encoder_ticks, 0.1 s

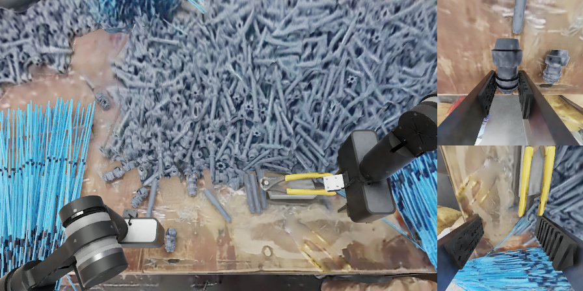R joints -49 77 60 -87 32 116 -59, 527 -240 124, 0 0 -100, 100 2 0, 60. L joints -110 -89 145 -102 -19 112 -61, 441 190 48, 0 0 -100, 1 -100 0, 26. Camera 348 5 746, 42 1 -91, 0 -100 -1
1490,2921,2736,1061,2414,3370,1373,60,795,1037,3702,884,1834,3320,1353,26

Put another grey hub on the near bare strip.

1490,2921,2736,1061,2414,3370,1373,60,800,1031,3694,881,1846,3324,1364,0
